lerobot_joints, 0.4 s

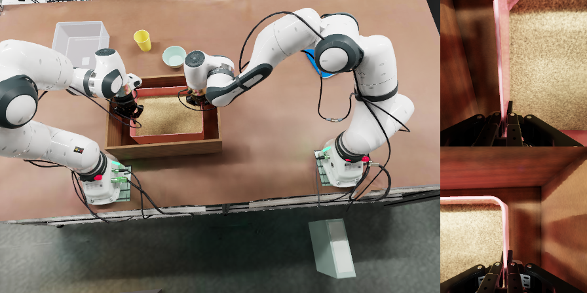R joints 35 39 35 -103 -29 134 86, 254 71 70, 0 1 -100, -2 -100 -1, 5. L joints -21 -10 -9 -167 -16 138 -16, 204 384 73, -34 1 -94, -1 -100 0, 5. Camera -315 15 1187, 31 -1 -95, -7 -100 -1
{"right_j1.pos": 34.7, "right_j2.pos": 38.8, "right_j3.pos": 35.2, "right_j4.pos": -103.2, "right_j5.pos": -28.5, "right_j6.pos": 133.8, "right_j7.pos": 85.5, "right_grip.pos": 6, "left_j1.pos": -21.2, "left_j2.pos": -10.1, "left_j3.pos": -9.0, "left_j4.pos": -167.1, "left_j5.pos": -15.8, "left_j6.pos": 137.5, "left_j7.pos": -16.1, "left_grip.pos": 6}

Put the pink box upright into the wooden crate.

{"right_j1.pos": 35.8, "right_j2.pos": 40.0, "right_j3.pos": 35.0, "right_j4.pos": -103.0, "right_j5.pos": -28.8, "right_j6.pos": 134.2, "right_j7.pos": 86.6, "right_grip.pos": 31, "left_j1.pos": -21.9, "left_j2.pos": -11.6, "left_j3.pos": -9.3, "left_j4.pos": -170.5, "left_j5.pos": -17.4, "left_j6.pos": 139.8, "left_j7.pos": -15.9, "left_grip.pos": 31}
